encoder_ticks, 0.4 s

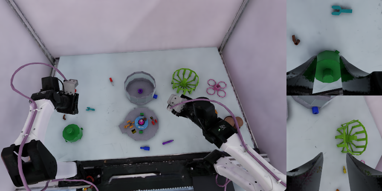R joints 31 46 36 -18 2 -41, 269 -185 201, 79 41 -46, 62 -51 60, 36. L joints 9 84 64 -48 8 23, 302 343 127, 40 -10 -91, -26 -97 -1, 37. Camera -91 5 923, 49 -2 -87, -7 -100 -1
2400,2572,2462,1847,2070,1582,36,2148,3000,2774,1499,2145,2308,37

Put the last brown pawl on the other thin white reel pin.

2466,2586,2395,2006,2072,1488,36,2267,3041,2737,1595,2226,2424,35
